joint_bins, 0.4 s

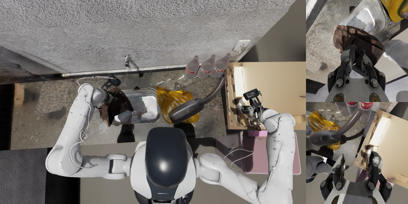R joints -56 51 54 -108 37 -36 41, 347 -458 302, 53 27 -80, 40 -92 -5, 74. L joints -91 -57 88 -106 -53 -27 -56, 378 294 287, 13 -22 -97, -58 -81 10, 9. Camera 154 -5 1357, 18 6 -98, 2 -100 -6

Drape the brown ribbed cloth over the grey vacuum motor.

128 128 128 128 128 128 128 160 129 133 116 130 144 114 118 0
